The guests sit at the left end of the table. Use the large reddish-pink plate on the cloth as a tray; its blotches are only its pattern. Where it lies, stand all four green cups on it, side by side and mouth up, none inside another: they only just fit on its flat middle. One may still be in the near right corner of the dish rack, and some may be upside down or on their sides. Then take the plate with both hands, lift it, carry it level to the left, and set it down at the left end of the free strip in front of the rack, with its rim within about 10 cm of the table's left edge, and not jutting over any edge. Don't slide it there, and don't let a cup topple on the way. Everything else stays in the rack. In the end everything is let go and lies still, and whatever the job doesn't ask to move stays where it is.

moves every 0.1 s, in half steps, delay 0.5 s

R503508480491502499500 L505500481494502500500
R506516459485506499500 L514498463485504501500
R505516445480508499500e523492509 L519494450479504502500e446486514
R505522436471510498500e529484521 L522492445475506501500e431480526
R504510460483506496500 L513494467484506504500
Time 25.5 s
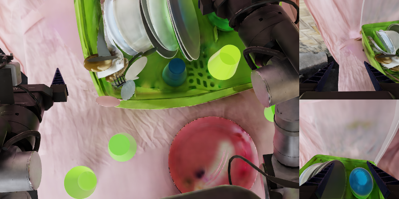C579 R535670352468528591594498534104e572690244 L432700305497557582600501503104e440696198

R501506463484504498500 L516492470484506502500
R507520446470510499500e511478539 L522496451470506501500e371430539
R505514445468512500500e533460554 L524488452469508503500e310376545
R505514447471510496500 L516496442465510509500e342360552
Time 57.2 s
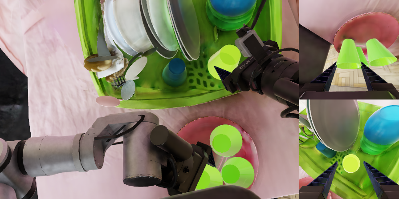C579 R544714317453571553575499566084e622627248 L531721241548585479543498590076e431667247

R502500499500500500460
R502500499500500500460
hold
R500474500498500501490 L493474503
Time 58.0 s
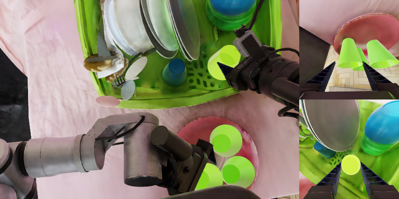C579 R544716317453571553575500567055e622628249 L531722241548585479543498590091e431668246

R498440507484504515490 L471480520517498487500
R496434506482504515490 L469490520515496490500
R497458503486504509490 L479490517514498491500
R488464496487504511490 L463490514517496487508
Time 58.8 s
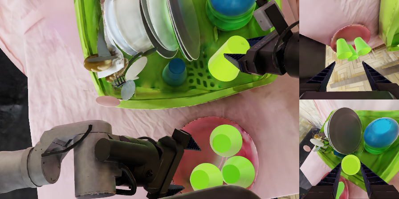C579 R543694316443573538575526561055e622613246 L520708250560580498538474589091e412664236

R463494459474504521490 L442484501529492480500e449456384
R465498458471504520490 L444484498526492479500
R465498460472504521490 L444484494526494479500
R466500462472504521490 L440488495527492481500
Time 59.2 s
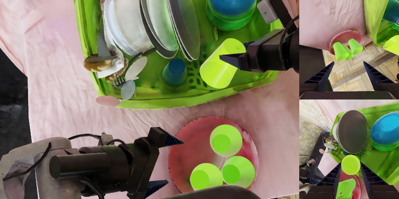C579 R538687309434571526571547552055e622612246 L510704253571569514530453583099e398660220

R465500460471504520490 L436488495527490481500
R465498460471504520490 L426478496534488476500e542548323
R465500458472504521490 L409472492540486470500e571566299
R465502460474504521490 L399464481545484466500e595560295
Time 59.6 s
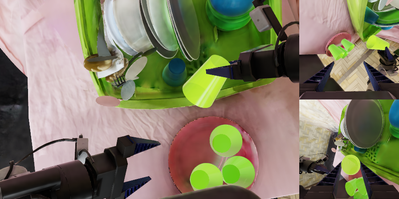C579 R529686300424564514564567538055e622615247 L499699254581551530517431570100e388650198

R465502458473504519490 L388460470547480465500e607548309
R477500473483502513490 L407470476534480476500e585524365
R474502471483502513490e502538495 L443482479524484484500e566516415
R463502460475504518490e502552493 L485488478518492487500
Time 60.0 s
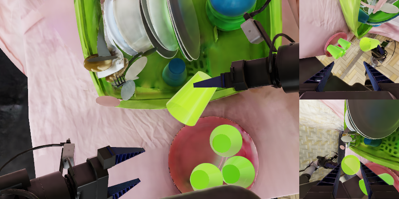C579 R522686291415553503553583519055e622620248 L493697251585538536510421560100e389649183

R459504449470504522490 L499492487510496492500
R457508450470504522490
R460516451473504519490
R466518457478502515490
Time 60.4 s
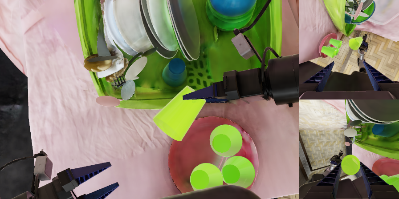C579 R516686284409542498542591504055e622627249 L479692246587512549491409540100e402657157

R472516466483502513490e493560481
R485510482490502508490e497544480
R489508487491502505490
R487510488493502505490
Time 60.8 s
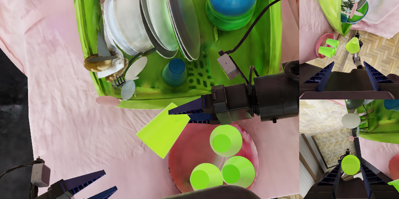C579 R507687275404527494528595483055e622638248 L478690244586505551485407534100e408660152

R488512485493502505490
R492512490494502502490
R493510492494500502490
R493508492
